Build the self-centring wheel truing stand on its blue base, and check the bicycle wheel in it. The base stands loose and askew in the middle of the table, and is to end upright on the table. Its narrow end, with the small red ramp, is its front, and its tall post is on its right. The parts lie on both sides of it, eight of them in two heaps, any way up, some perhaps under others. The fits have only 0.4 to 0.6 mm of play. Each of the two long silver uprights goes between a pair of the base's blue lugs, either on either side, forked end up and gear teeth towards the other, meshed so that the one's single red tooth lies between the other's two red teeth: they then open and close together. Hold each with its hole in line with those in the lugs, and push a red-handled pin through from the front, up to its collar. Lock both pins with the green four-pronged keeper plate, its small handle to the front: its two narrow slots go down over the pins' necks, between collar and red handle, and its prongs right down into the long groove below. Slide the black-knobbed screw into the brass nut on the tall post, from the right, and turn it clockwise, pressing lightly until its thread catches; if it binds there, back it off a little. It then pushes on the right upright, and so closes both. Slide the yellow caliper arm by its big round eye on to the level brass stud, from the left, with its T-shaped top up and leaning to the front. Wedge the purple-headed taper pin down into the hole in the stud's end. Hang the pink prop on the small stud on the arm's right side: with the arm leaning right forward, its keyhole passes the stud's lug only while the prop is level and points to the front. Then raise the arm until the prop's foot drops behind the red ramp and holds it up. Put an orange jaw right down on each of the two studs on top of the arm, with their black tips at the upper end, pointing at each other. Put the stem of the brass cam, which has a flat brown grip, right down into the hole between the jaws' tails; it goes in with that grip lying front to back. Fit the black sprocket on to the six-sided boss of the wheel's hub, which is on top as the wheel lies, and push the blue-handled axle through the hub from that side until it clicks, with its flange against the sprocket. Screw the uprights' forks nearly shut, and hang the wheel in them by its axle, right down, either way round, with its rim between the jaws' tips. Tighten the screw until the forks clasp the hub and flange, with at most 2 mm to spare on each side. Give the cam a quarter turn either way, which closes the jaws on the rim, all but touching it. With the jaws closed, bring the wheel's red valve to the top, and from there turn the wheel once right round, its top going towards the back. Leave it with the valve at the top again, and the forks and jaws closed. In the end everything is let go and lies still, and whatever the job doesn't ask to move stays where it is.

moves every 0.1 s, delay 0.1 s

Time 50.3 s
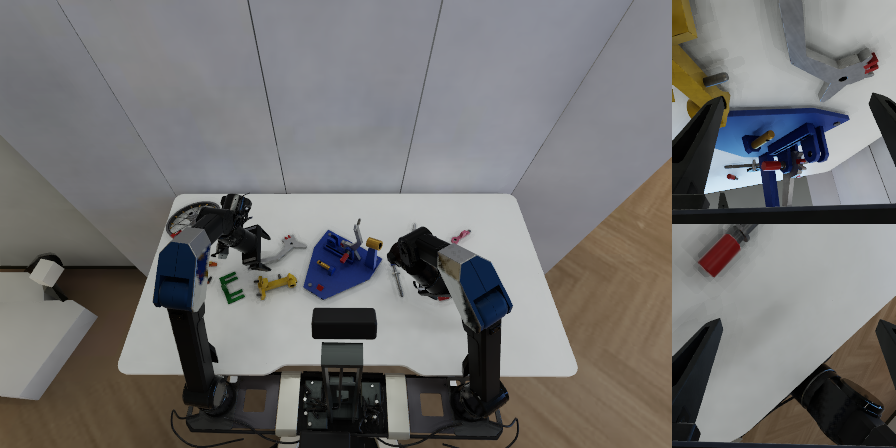C555 R574719339563577492570439462096 L446724378542590515488489599095

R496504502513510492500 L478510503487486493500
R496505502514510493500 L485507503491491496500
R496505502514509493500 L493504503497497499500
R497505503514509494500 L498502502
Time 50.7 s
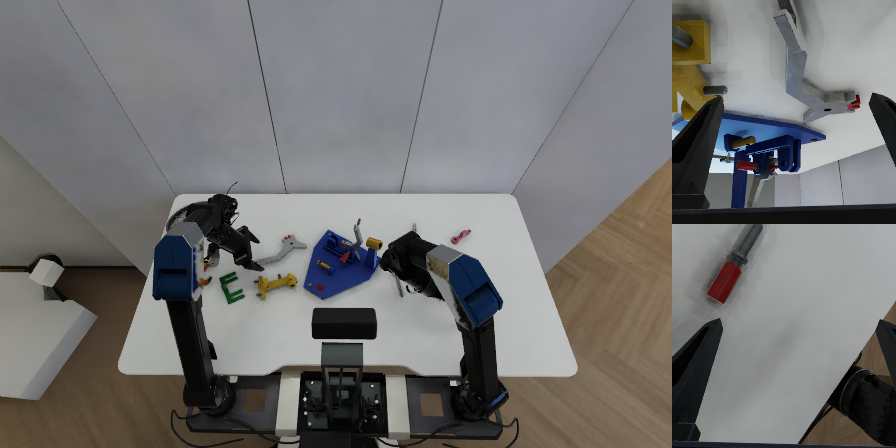C555 R573720340569572496558442443096 L440727379545589510476502597095

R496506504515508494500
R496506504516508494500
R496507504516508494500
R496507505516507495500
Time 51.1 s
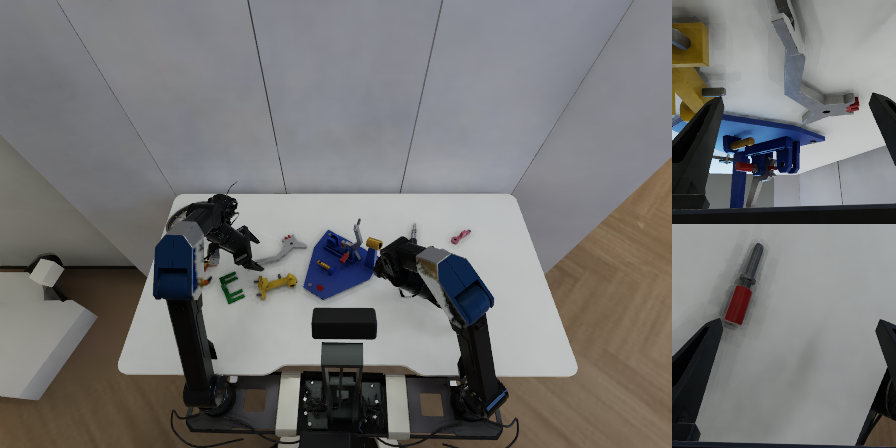C555 R572722342575566502544453423096 L440727379545589510476502597095

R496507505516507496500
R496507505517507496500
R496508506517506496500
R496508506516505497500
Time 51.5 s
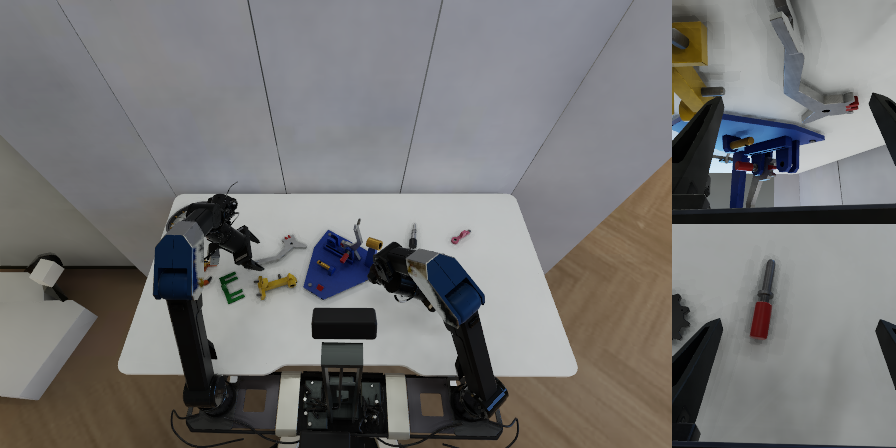C555 R571724344580560509530474408096 L440727379545589510476502597095

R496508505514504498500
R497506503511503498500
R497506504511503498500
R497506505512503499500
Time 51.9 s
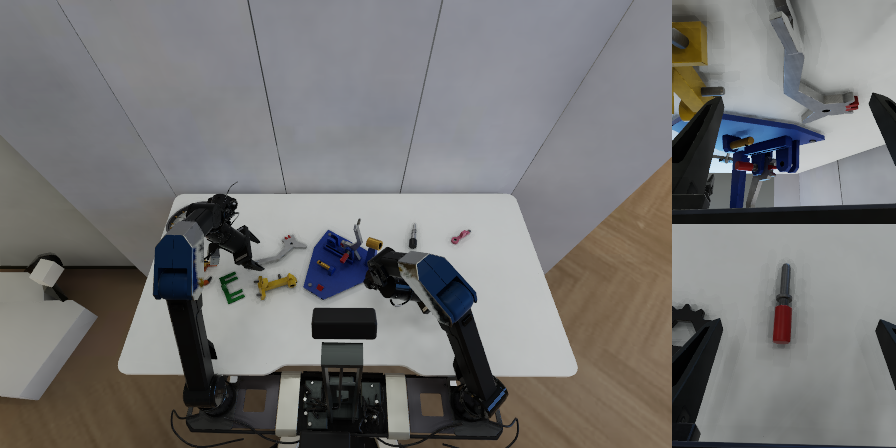C555 R570726346582555515524490403096 L440727379545589510476502597095

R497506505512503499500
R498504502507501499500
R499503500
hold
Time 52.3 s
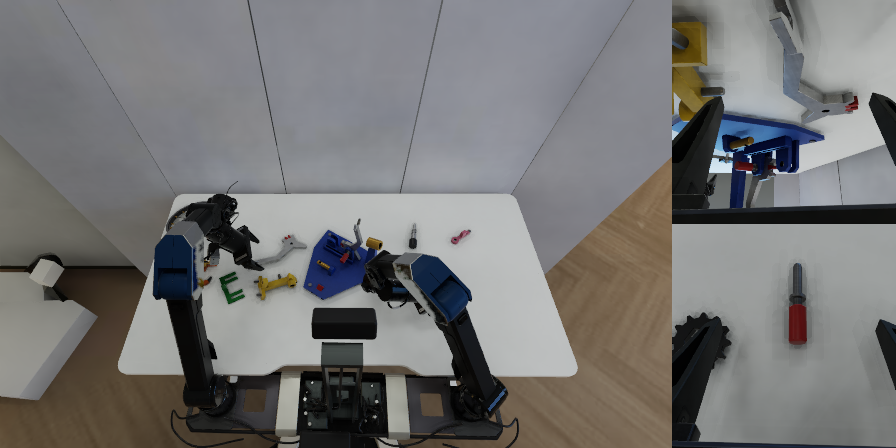C555 R570727347583552518521500402096 L440727379545589510476501597095

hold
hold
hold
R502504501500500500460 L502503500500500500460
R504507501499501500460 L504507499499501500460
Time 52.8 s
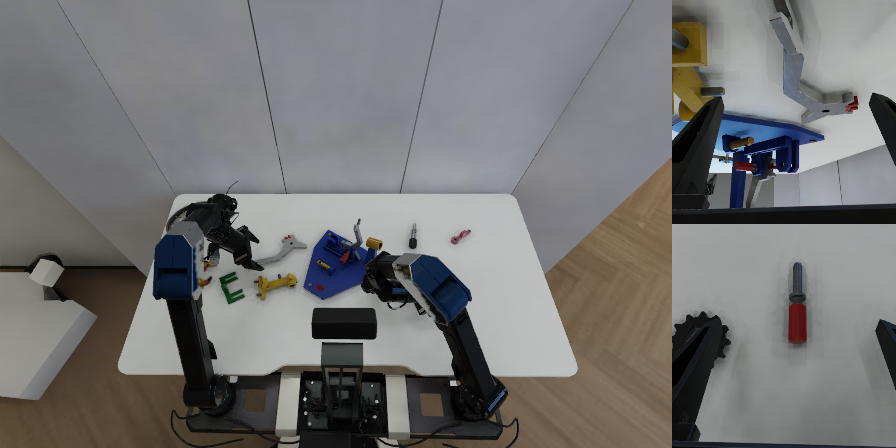C555 R570728347583552519522501402090 L440727379545588510476501597089

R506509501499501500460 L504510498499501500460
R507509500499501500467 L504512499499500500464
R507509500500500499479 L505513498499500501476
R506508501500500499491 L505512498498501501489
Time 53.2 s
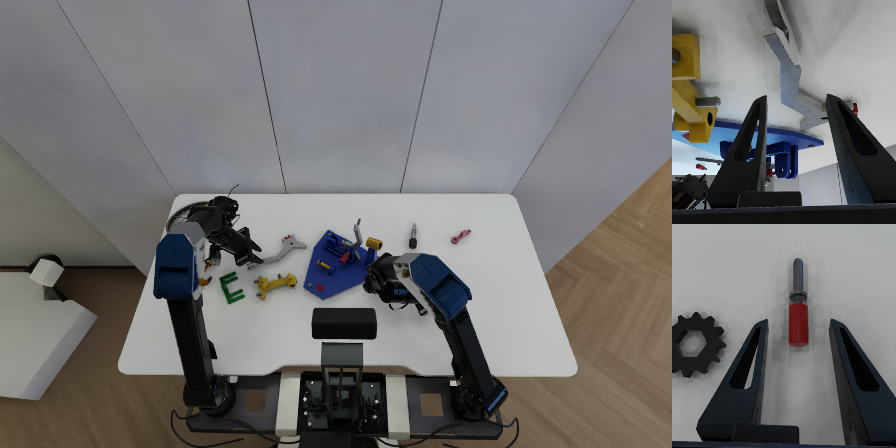C555 R572731348583552518521501402032 L441730380546588511476501597031

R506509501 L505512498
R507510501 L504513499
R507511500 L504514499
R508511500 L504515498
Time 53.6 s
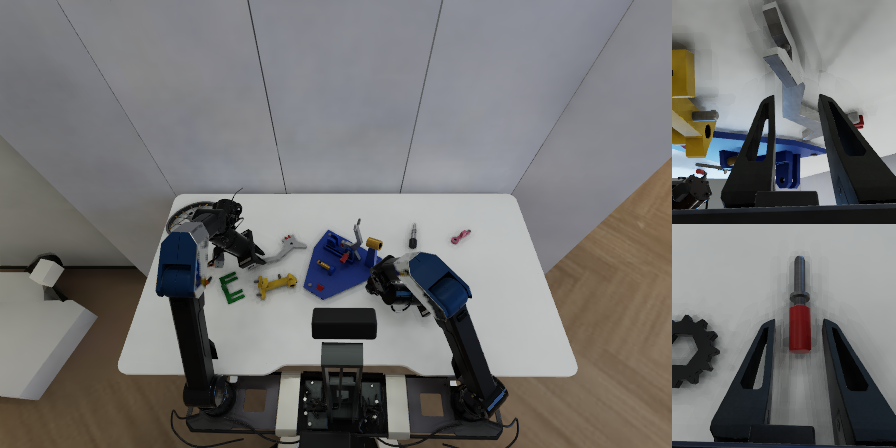C555 R574735348583552519521501402030 L442734380546588510477501597030

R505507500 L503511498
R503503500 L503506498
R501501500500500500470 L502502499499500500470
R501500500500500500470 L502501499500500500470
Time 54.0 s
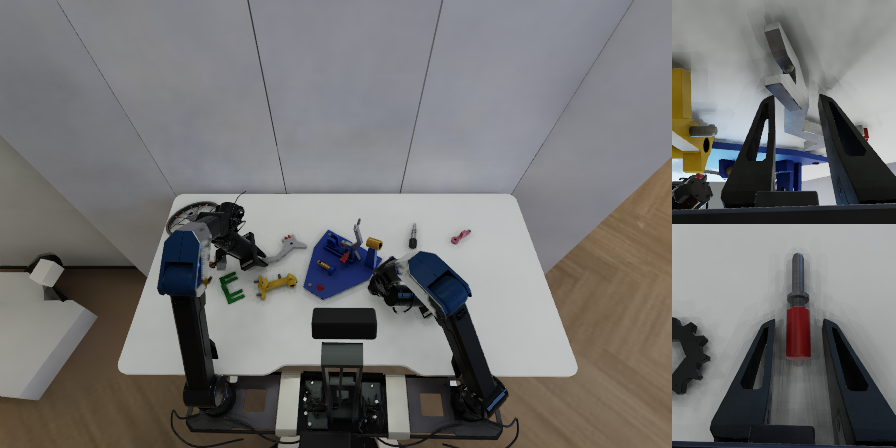C555 R575737348583552518521501402017 L442736380546588509477502597017

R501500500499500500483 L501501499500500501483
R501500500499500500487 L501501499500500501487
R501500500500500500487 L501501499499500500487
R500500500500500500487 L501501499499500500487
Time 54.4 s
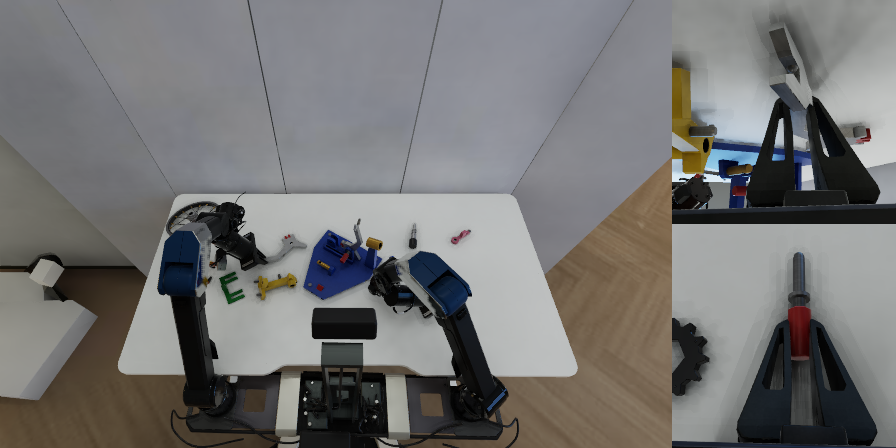C555 R575737348583552518521500402014 L443736380545589510476502597013

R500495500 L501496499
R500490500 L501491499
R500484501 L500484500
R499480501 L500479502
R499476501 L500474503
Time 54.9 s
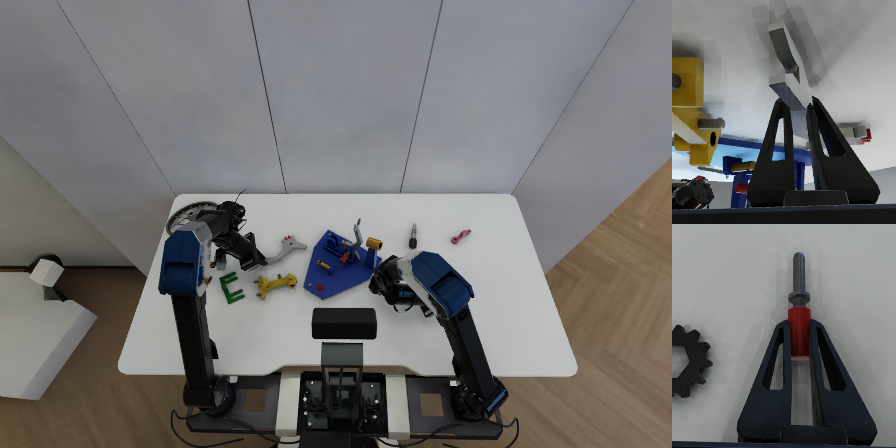C555 R575732348584552518521499402014 L443734378545589506476506597013

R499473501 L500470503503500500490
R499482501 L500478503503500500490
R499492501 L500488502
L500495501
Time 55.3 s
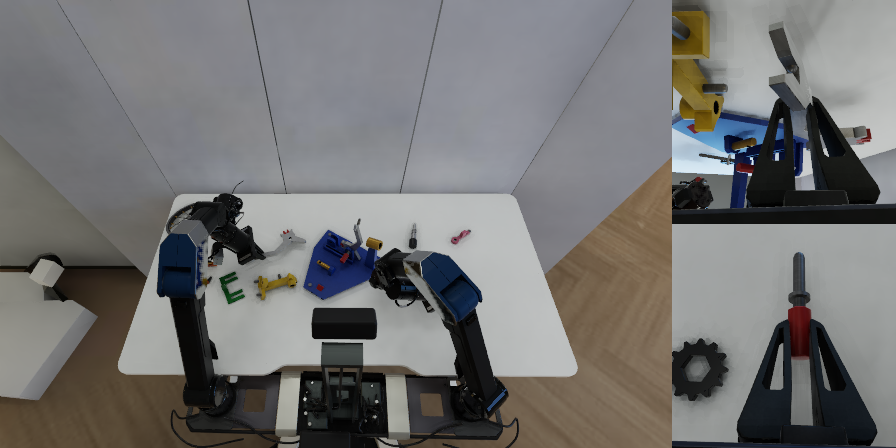C555 R575726348583552518521500402014 L443727379545589507476504597013

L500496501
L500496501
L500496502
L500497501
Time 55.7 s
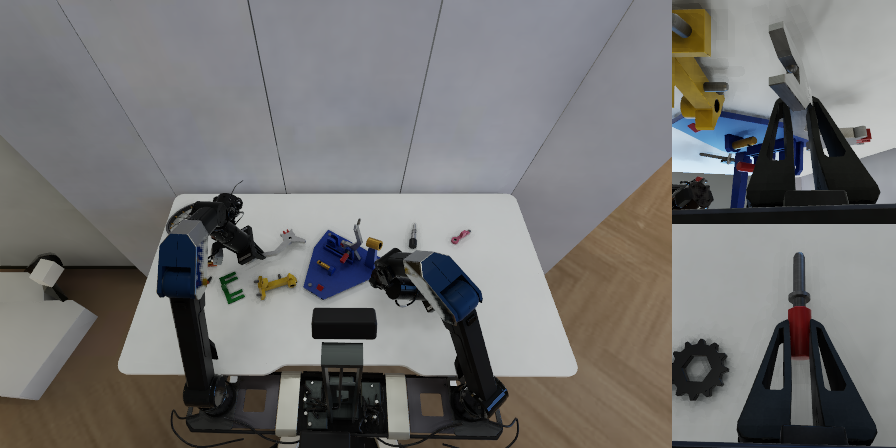C555 R575726348583552518521500402014 L443727379545589507476504597013

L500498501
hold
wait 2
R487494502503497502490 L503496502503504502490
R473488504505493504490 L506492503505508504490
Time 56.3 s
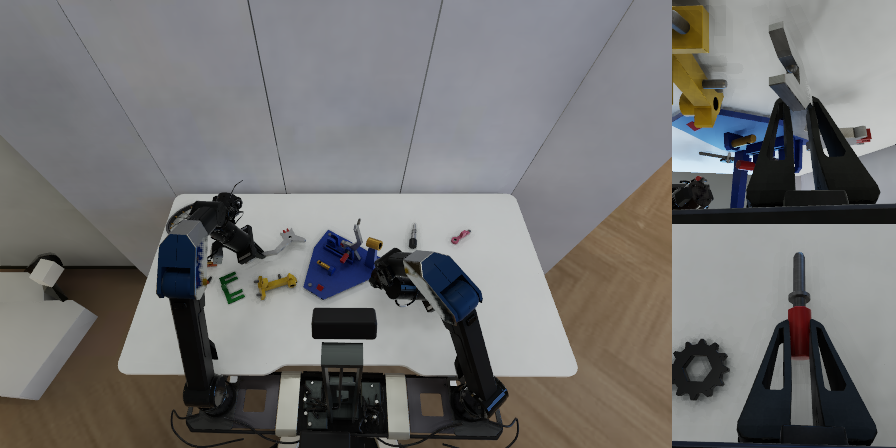C555 R574725348583552519522500402014 L443726379544589508478502597013

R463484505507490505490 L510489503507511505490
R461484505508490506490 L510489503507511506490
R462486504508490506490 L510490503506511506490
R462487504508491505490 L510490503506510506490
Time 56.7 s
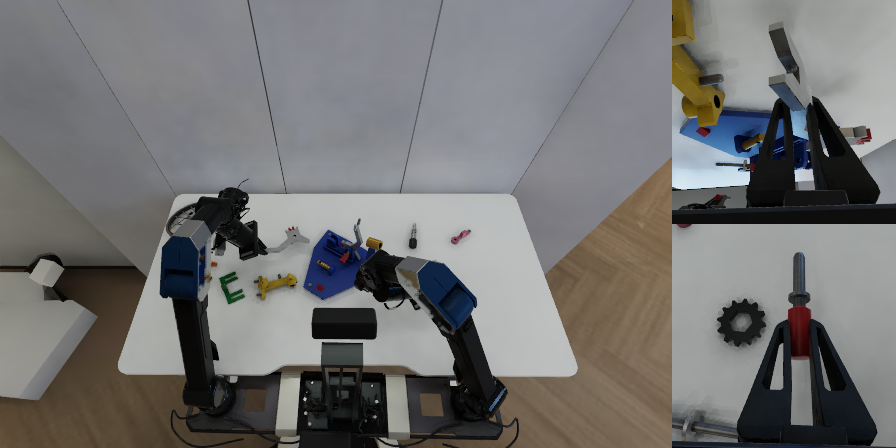C555 R560720351576555534534511407014 L446722380538592510493492599013

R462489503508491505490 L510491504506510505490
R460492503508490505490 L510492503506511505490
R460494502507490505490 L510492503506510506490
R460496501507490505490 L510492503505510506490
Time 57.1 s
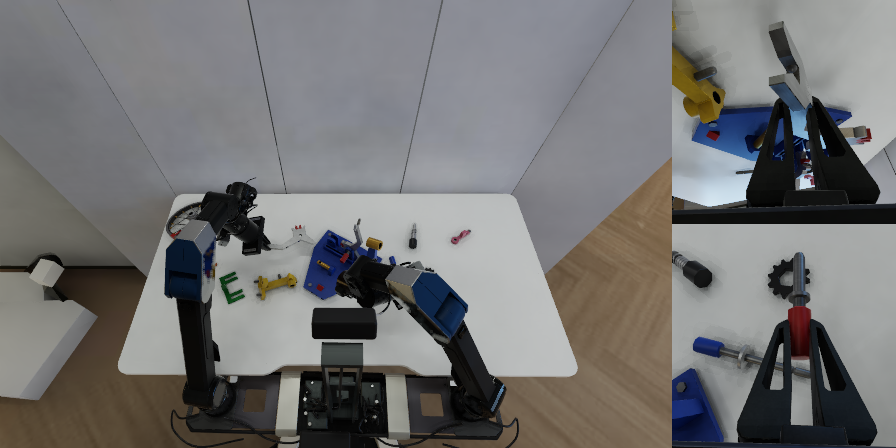C555 R546715352567556549544523413014 L449718382533593514507483598013

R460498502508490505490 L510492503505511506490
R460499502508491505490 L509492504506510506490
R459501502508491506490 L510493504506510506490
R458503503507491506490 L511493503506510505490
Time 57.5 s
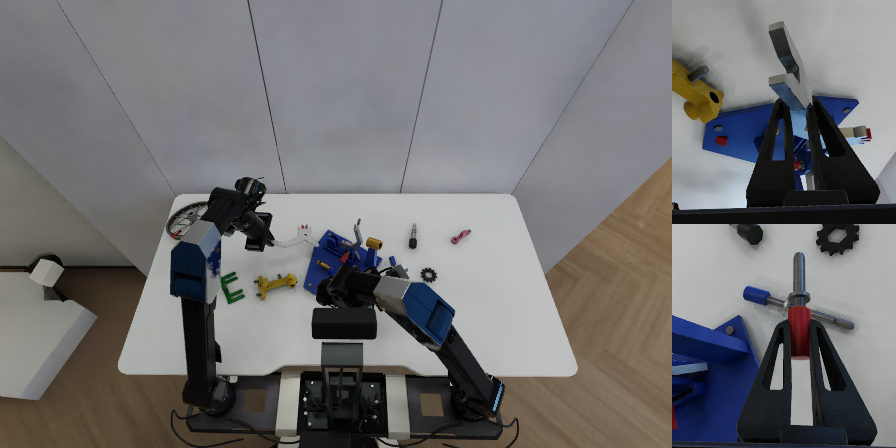C555 R531714353557554562552535422014 L452715383527595517523476594013

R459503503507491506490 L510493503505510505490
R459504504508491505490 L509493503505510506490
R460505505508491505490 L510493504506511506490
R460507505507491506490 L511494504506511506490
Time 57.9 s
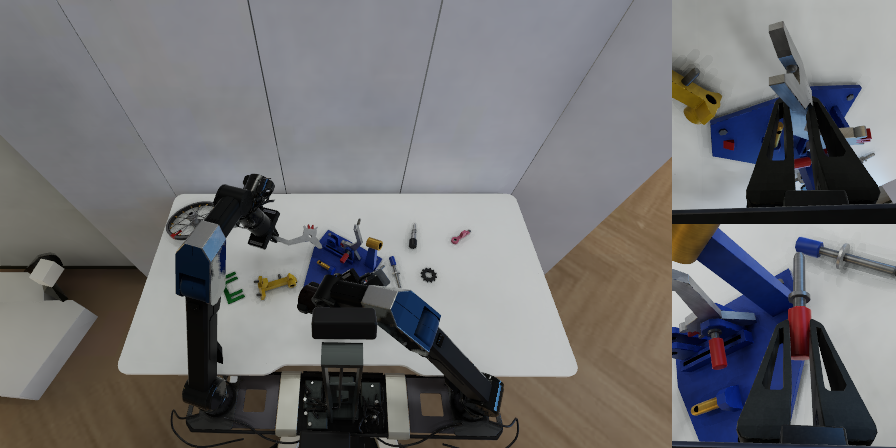C555 R516715355546550573558546432014 L455711384523595522538471588013

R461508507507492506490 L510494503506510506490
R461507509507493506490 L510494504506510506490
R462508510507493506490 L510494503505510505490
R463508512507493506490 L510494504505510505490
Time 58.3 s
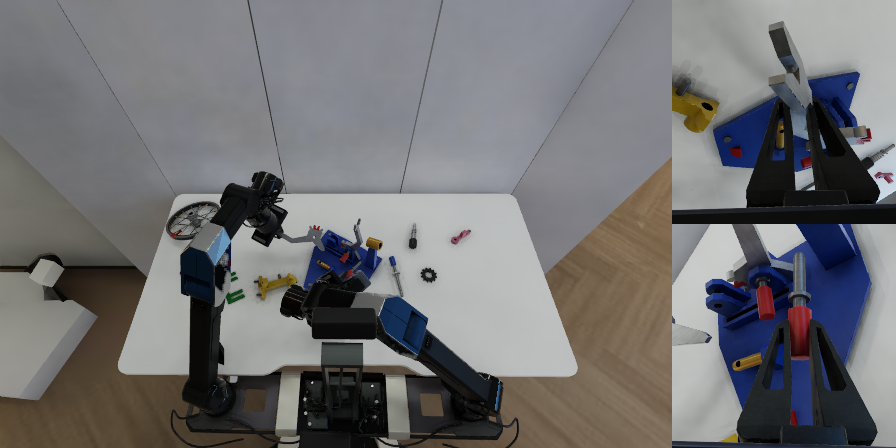C555 R502717359534546582561556443014 L458708386519594527552467579013

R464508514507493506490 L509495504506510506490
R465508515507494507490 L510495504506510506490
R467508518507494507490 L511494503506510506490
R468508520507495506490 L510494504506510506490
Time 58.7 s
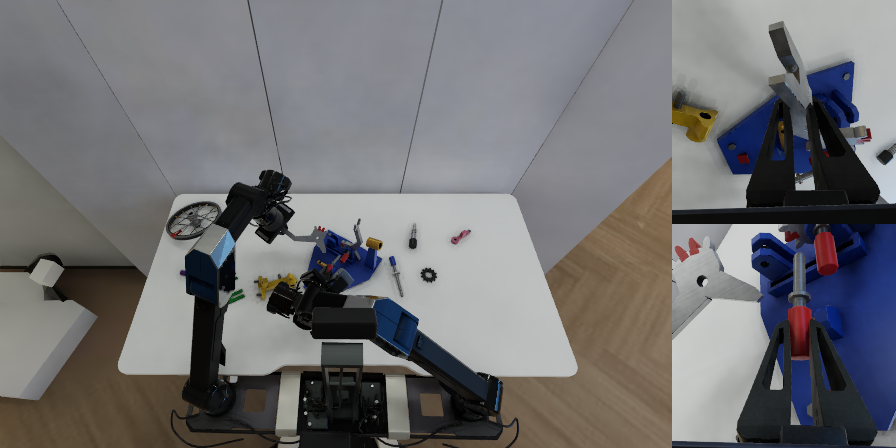C555 R488720365522540589561565455014 L461706387515593533565465567013

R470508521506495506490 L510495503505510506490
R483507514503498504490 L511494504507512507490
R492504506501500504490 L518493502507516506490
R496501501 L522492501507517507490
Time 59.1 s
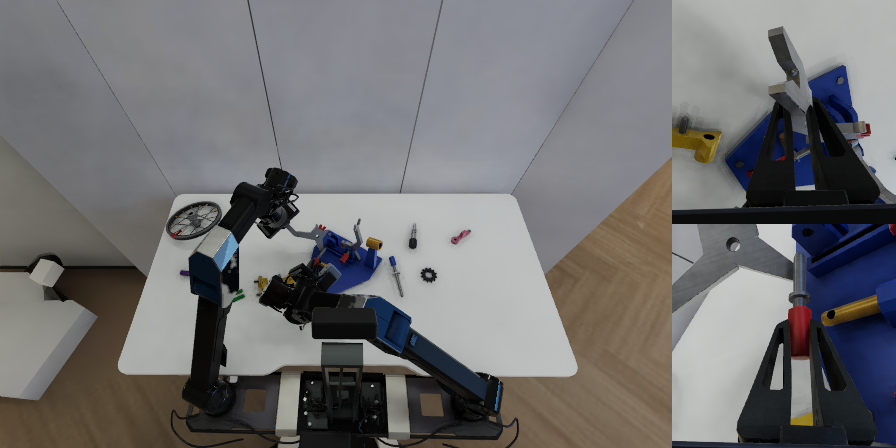C555 R482722371519536591561569460014 L463702391510590541578467553013

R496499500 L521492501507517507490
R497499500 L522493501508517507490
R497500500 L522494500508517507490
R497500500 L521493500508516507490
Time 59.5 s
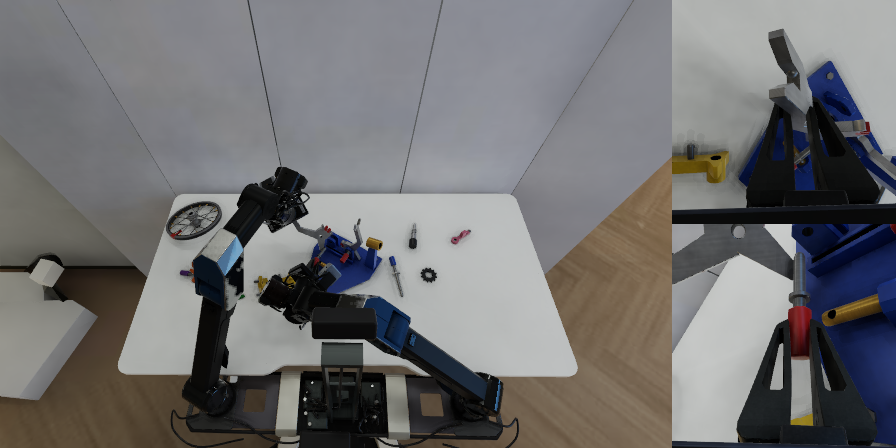C555 R481722371518536591560570460014 L468699393509586550591473530013

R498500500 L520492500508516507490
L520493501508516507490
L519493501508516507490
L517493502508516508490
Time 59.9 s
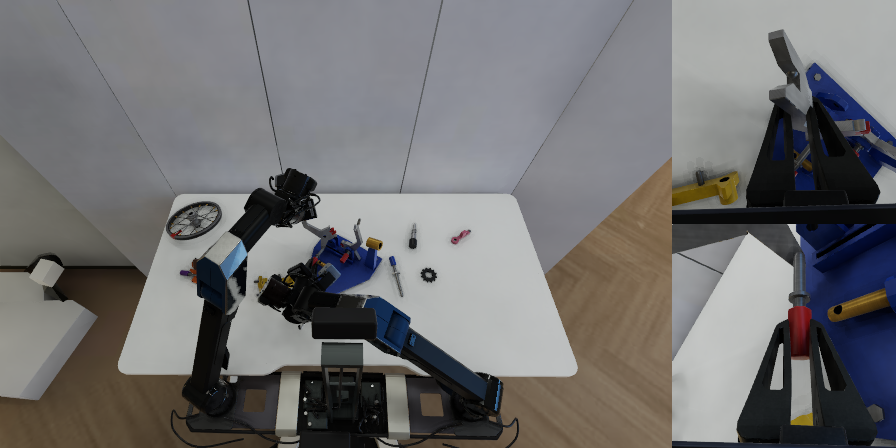C555 R480721371517537592559571461014 L475696394513581557598480506013

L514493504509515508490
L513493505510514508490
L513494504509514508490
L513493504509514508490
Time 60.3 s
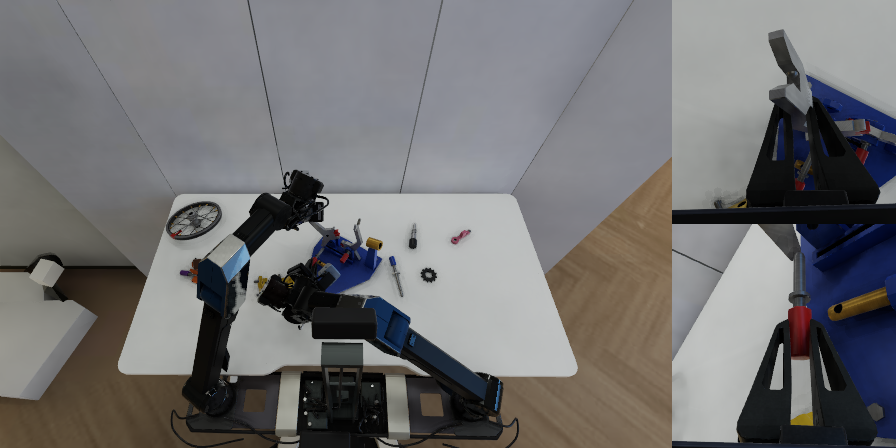C555 R480722371517537592559571461014 L480693396516575564598493483013

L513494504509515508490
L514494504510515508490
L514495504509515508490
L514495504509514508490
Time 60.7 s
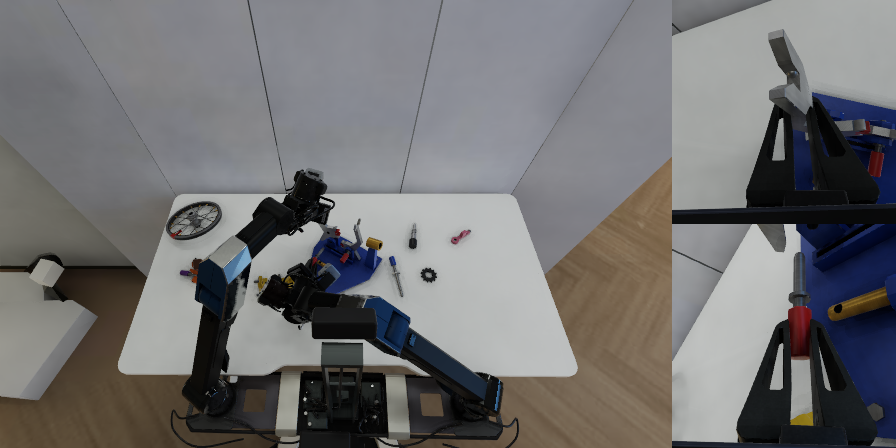C555 R480722371517537592559571461014 L484691398522569569592509462013

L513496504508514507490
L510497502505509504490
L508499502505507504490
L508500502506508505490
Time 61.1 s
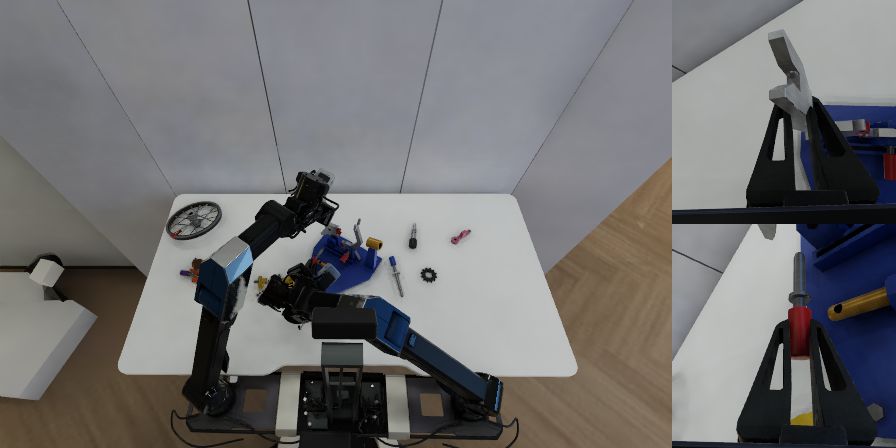C555 R480722371517537592559571461014 L488689399527564572585520451013

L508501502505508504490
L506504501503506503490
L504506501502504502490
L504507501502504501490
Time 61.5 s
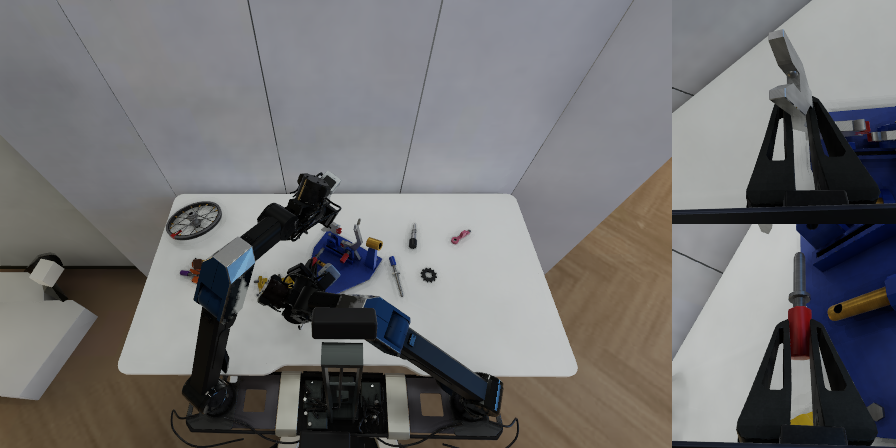C555 R480722371517537592559571461014 L490690400530562573579526445013

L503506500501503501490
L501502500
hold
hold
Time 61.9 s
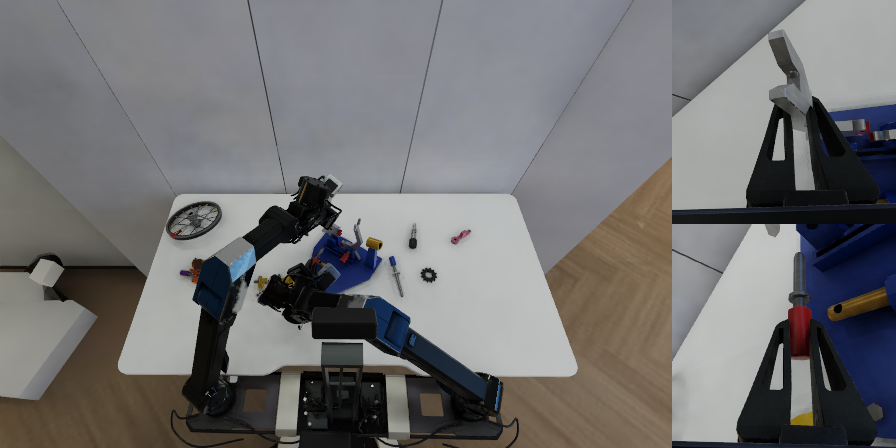C555 R480722371517537592559571461014 L491692400531562572577528443013

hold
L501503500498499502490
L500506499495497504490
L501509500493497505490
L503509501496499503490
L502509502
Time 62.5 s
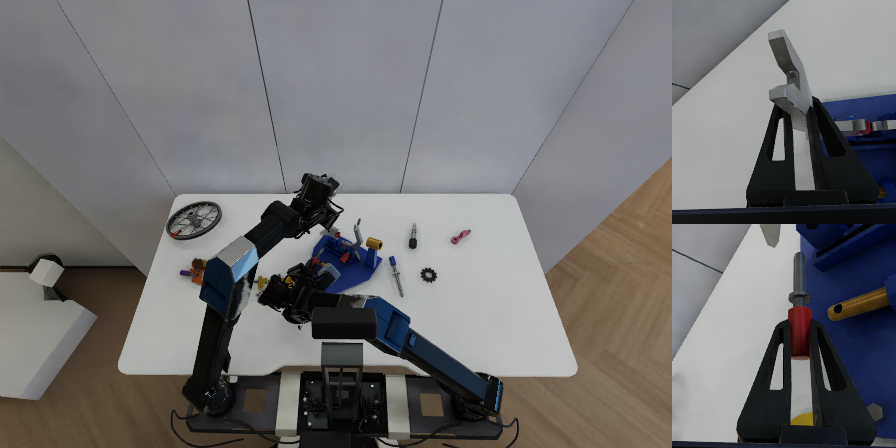C555 R480722371517537592559571461014 L491693399527567569577528443013

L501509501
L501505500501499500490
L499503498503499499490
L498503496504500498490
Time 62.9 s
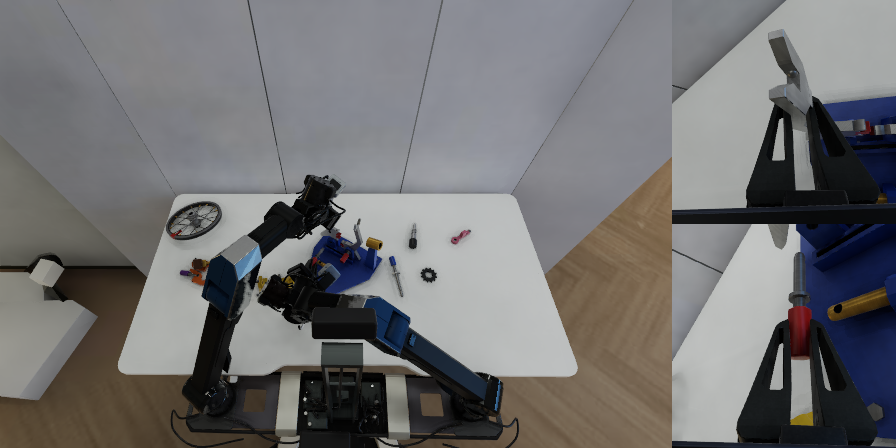C555 R480722371517537592559571461014 L491695400527566571578528444013

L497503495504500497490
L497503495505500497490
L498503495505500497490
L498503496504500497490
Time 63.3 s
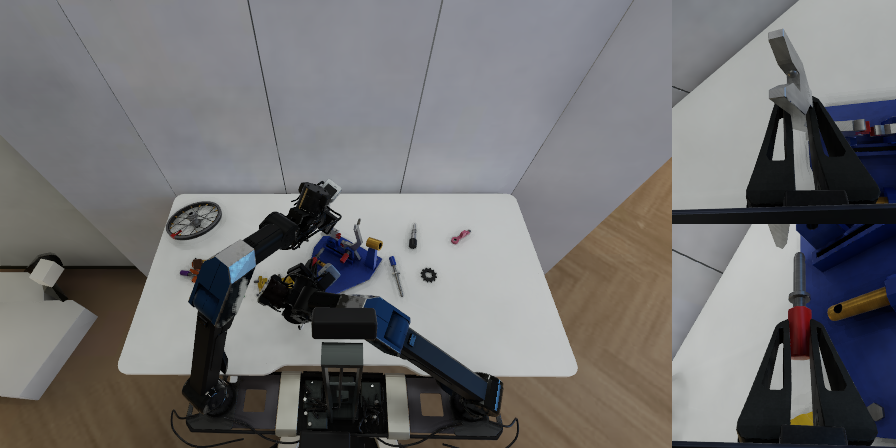C555 R480722371517537592559571461014 L490695398529560574579528446013

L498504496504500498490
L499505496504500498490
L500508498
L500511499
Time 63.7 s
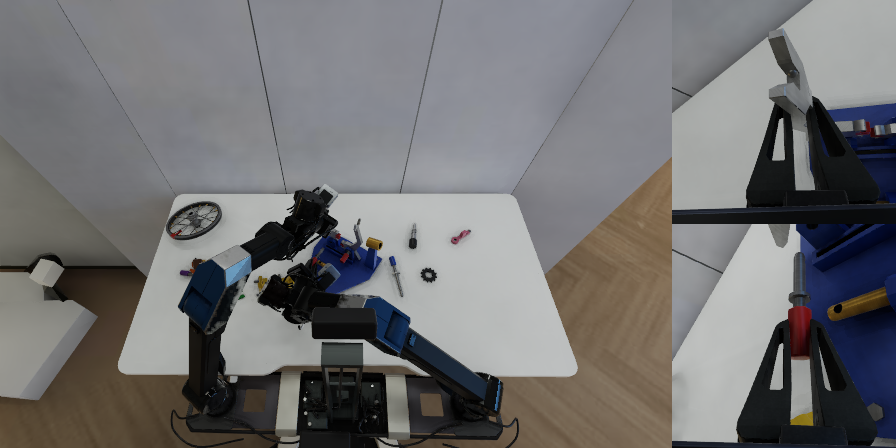C555 R480722371517537592559571461014 L489695396532554578580528447013

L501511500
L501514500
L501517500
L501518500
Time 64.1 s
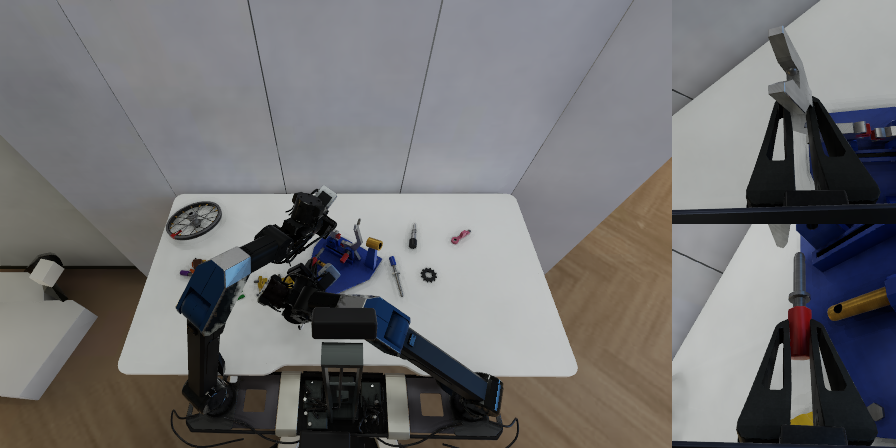C555 R480722371517537592559571461014 L489694397532552579581528448013

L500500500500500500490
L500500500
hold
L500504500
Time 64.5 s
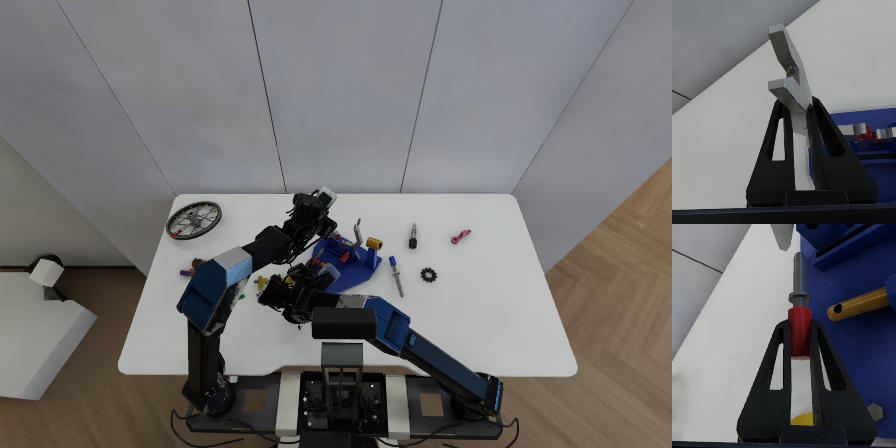C555 R480722371517537592559571461014 L489696397532553579581528448013

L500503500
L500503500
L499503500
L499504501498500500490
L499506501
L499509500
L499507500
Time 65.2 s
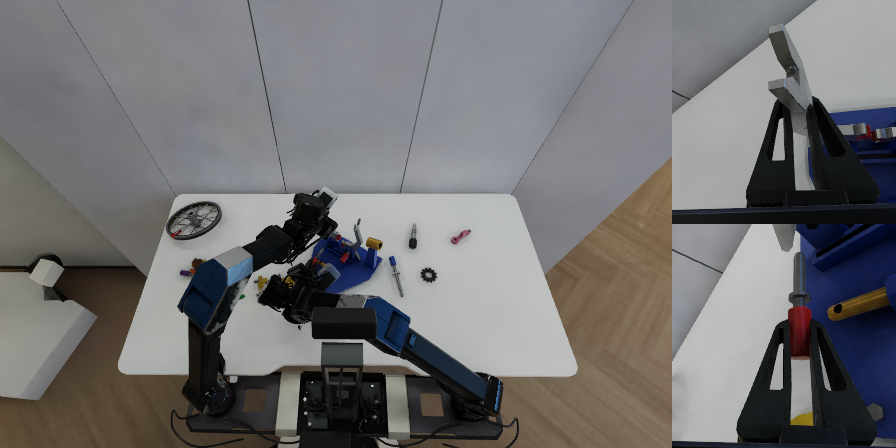C555 R480722371517537592559571461014 L489696397532553578580528447013

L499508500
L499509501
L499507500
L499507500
